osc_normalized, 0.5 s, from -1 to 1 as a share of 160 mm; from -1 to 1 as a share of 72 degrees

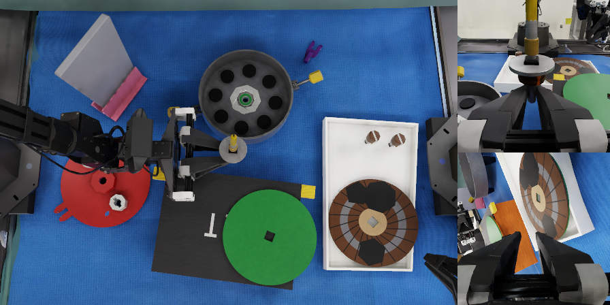R -172 -325 105, 59 60 -53, -38 -38 -85, 16. L -1 3 137, 1 -100 1, -100 -1 1, 7. Camera -141 -7 792, 21 2 -98, 1 -100 -2

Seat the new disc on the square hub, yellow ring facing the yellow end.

[0.103, 0.498, -0.057, 0.038, -0.025, 0.317, 0.52, 0.000, 0.000, 0.000, 0.000, 0.000, 0.000, 1.00]
